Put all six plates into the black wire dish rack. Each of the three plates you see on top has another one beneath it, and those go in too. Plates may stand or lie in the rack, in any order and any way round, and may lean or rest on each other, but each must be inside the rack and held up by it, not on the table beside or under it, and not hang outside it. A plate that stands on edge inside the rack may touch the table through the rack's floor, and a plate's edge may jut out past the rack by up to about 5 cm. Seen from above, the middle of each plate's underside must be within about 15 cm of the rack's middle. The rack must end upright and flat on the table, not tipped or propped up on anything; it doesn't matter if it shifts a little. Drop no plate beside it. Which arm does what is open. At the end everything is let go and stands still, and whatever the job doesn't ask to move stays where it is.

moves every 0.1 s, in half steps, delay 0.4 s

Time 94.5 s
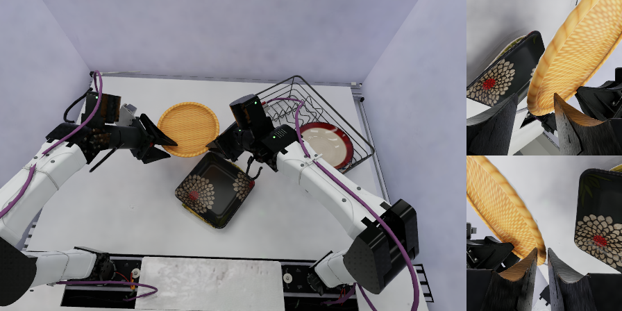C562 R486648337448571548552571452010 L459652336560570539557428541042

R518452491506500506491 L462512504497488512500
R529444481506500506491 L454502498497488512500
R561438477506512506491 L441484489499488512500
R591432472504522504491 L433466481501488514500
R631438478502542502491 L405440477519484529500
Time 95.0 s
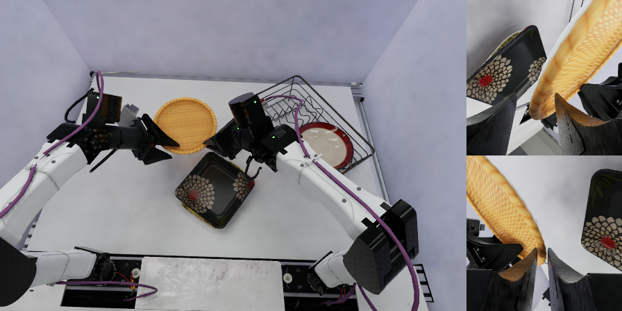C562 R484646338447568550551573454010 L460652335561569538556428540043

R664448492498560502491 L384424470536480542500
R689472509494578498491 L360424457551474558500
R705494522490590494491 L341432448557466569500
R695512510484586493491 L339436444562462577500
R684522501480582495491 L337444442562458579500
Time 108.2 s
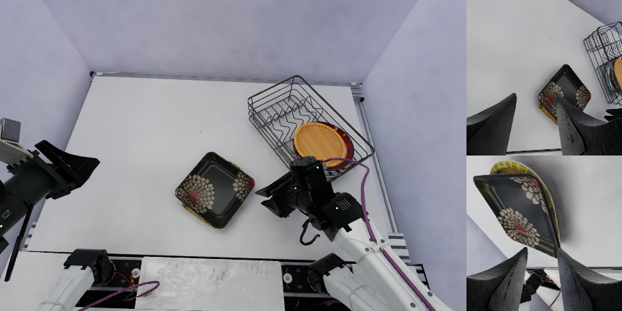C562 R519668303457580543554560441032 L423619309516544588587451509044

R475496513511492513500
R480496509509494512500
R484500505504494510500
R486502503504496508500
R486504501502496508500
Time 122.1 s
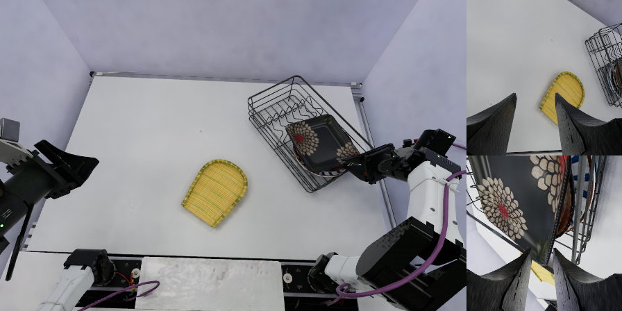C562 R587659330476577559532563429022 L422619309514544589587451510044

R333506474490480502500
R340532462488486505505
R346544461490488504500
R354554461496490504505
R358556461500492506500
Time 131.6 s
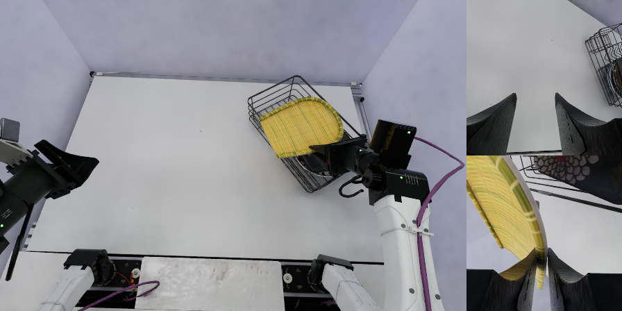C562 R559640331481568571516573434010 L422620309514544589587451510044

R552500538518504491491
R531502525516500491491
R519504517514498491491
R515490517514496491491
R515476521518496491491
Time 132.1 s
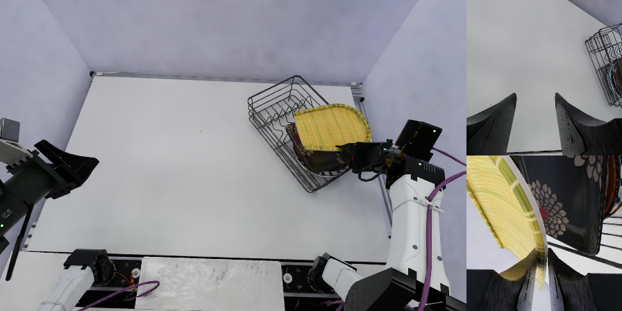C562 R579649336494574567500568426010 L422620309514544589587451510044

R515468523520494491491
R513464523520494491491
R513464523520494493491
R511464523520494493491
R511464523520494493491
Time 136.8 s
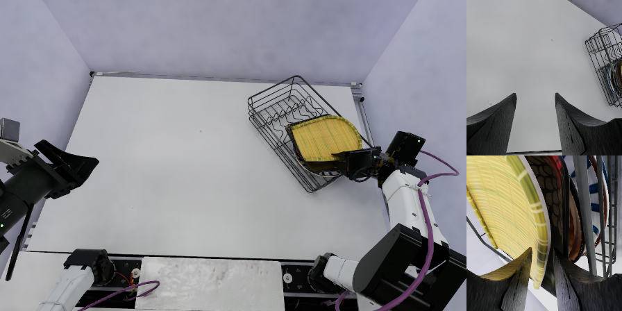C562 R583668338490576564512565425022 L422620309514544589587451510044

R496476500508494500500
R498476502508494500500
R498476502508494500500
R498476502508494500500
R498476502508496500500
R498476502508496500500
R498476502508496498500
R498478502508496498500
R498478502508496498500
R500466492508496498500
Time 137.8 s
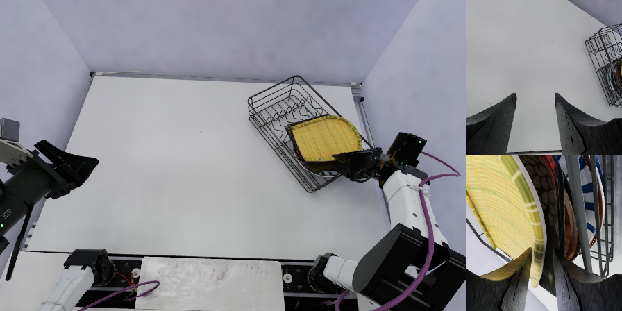C562 R583668337489576564512565425022 L422620309514544589587451510044

R503456482506496498500
R503438470508496498500
R502424466508494496500
R492396466515488479500
R483374471518480465500
R466350464527474445500
R462338456531472428500
R455340440532474420500
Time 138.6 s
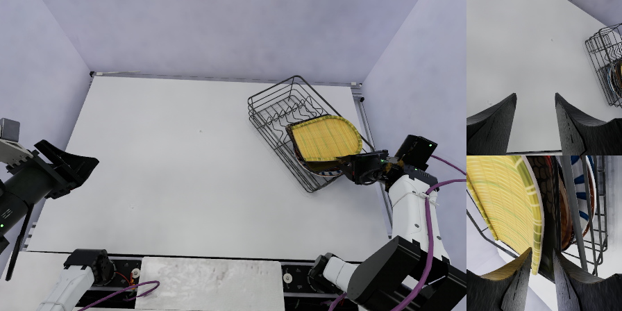C562 R585663333490576565512565425022 L422620309514544589587451510044

R458344428532478418500
R468356413532486420500
R475366405532490422500
R487388403529496433500
R495400404527500441500
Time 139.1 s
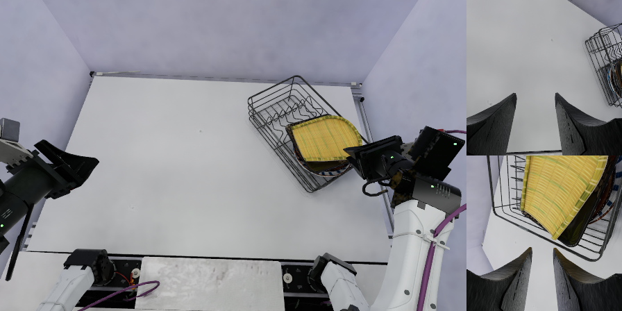C562 R577635326503563578546569443022 L422620309514544589587451510044

R504428426520504455500
R507448444514504465500
R510468465507504476500
R511474473507504482500
R509472482507504488500
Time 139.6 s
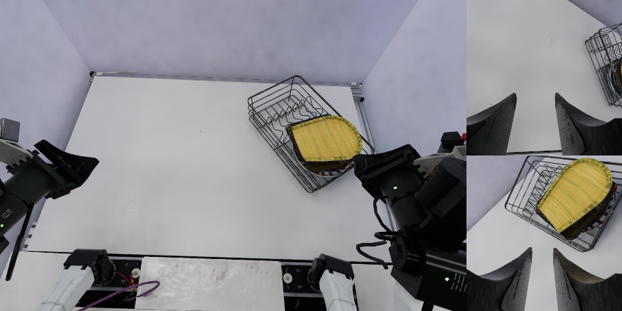C562 R570611308516539591576554463022 L422620309514544589587451510044

R505472488508502490500
R504472494508502492500
R504474496508502494500
R504476498508502496500
R506476498508502496500
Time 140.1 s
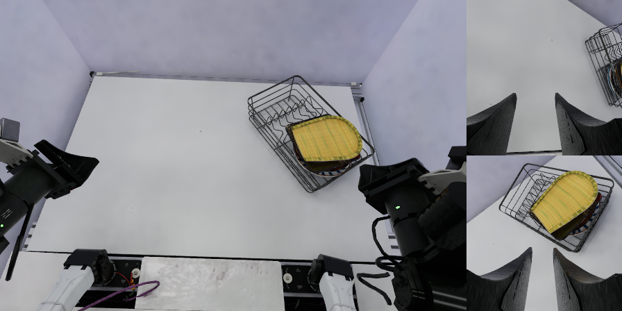C562 R570608302521534592581546464022 L422620309514544589587451510044

R504476498508502496500
R504476498508500496500
R502476498508500496500
R502476498508500496500
R498476498508498496500
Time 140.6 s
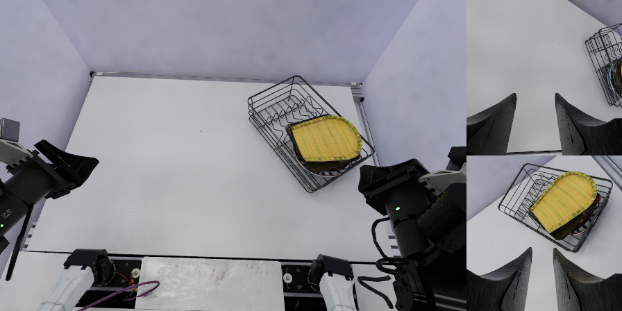C562 R570608302521534592582545464022 L422620309514544589587451510044

R498476498508498496500
R498476498508498496500
R498476498508498496500
R498476498508498496500
R498474498508498496500
R498476500508498496500
R498476500508498496500
R498474500508498496500
R498474498508498496500
R498474498508498496500
R498474500508500496500
R498474500508500496500
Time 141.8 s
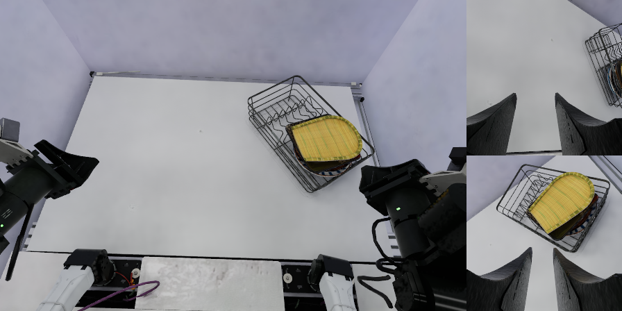C562 R571608301522534591581545463022 L422620309514544589587451510044

done
